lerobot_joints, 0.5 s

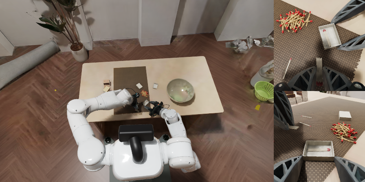R joints -97 -67 80 -93 6 15 34, 453 -98 9, 63 62 -47, 70 -72 0, 49. L joints 13 -60 17 -89 -81 40 3, 449 -8 43, 22 -39 -90, -87 -49 0, 8. Camera -118 -1 1262, 49 -1 -87, -3 -100 -1
{"right_j1.pos": -96.7, "right_j2.pos": -67.0, "right_j3.pos": 80.4, "right_j4.pos": -93.5, "right_j5.pos": 5.8, "right_j6.pos": 15.5, "right_j7.pos": 34.4, "right_grip.pos": 58, "left_j1.pos": 12.5, "left_j2.pos": -59.7, "left_j3.pos": 17.2, "left_j4.pos": -89.1, "left_j5.pos": -81.0, "left_j6.pos": 39.6, "left_j7.pos": 2.7, "left_grip.pos": 9}

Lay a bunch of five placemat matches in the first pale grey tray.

{"right_j1.pos": -96.7, "right_j2.pos": -67.0, "right_j3.pos": 80.4, "right_j4.pos": -93.5, "right_j5.pos": 5.8, "right_j6.pos": 15.5, "right_j7.pos": 34.4, "right_grip.pos": 55, "left_j1.pos": 18.1, "left_j2.pos": -69.4, "left_j3.pos": 10.1, "left_j4.pos": -84.4, "left_j5.pos": -95.5, "left_j6.pos": 42.6, "left_j7.pos": 23.5, "left_grip.pos": 5}
